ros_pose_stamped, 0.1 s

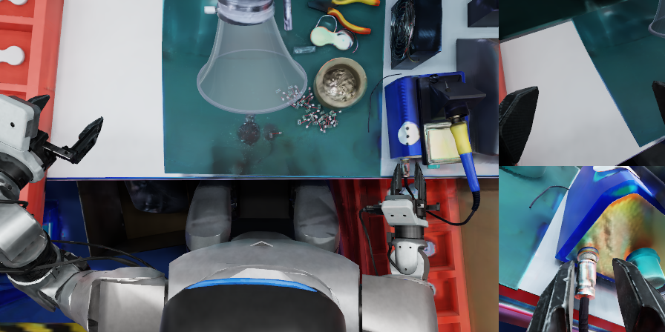R 145 -274 28, 97 -7 -23, 7 -83 55, 26. L 229 272 203, 71 -34 -61, -40 -91 4, 82. Camera 152 3 734, 0 3 -100, 0 -100 -3
right_pose: {position: {x: 0.1452, y: -0.2740, z: 0.0285}, orientation: {x: 0.756, y: 0.207, z: 0.586, w: 0.206}}
right_gripper: {position: 0.0263}
left_pose: {position: {x: 0.2291, y: 0.2725, z: 0.2030}, orientation: {x: 0.881, y: -0.177, z: 0.426, w: 0.109}}
left_gripper: {position: 0.0822}

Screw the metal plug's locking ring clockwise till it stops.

right_pose: {position: {x: 0.1450, y: -0.2707, z: 0.0267}, orientation: {x: 0.721, y: 0.268, z: 0.577, w: 0.274}}
right_gripper: {position: 0.0264}
left_pose: {position: {x: 0.2291, y: 0.2725, z: 0.2031}, orientation: {x: 0.881, y: -0.177, z: 0.426, w: 0.109}}
